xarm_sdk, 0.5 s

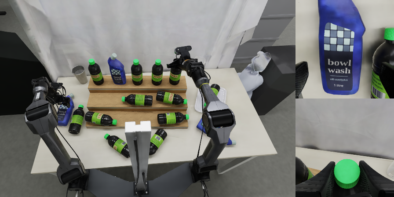R 528 -237 312, 82 14 -56, 17 -99 1, 30. L 407 469 110, 6 2 -100, -14 -99 -3, 93. Camera -159 -22 976, 56 -4 -83, -6 -100 0
right.set_servo_cartesian([528.0, -236.7, 312.2, 178.9, -55.9, 10.8])
right.set_gripper_position(256)
left.set_servo_cartesian([407.2, 468.8, 110.2, -178.4, -3.0, -8.1])
left.set_gripper_position(794)

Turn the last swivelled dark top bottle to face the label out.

right.set_servo_cartesian([524.7, -231.7, 342.4, 177.7, -59.7, 30.7])
right.set_gripper_position(18)
left.set_servo_cartesian([398.2, 476.3, 91.6, -179.9, -0.3, -9.1])
left.set_gripper_position(803)
